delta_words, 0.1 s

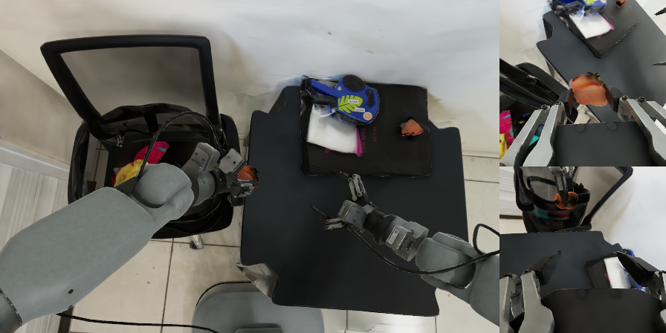R 199 728 100, -59 58 56, 40 -38 83, 100. L 21 751 131, 50 84 22, 72 -27 -64, 51. Camera 894, 3 98 21, 100 -3 0

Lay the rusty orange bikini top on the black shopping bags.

R left 10 up 1 near 5 tipaway 1 ccw 1 tipleft 1 close 1 L right 16 down 3 near 1 ccw 1 tipright 1 close 4
